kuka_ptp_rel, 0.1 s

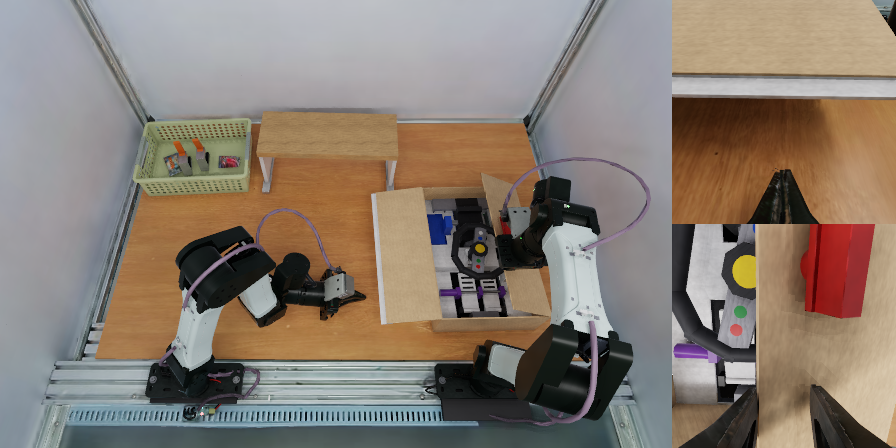R joints -15 70 60 -70 -3 -18, 215 -356 150, 17 0 -99, 5 -100 0, 27. L joints -48 117 25 71 39 13, 177 -49 39, 2 -96 -28, -100 -2 1, 0. Camera -167 3 961, 50 0 -86, 0 -100 0

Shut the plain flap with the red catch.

R: PTP_REL {A1 0.25, A2 0.56, A3 -0.58, A4 0.58, A5 0.07, A6 0.20}
R: GRIP(26.0)
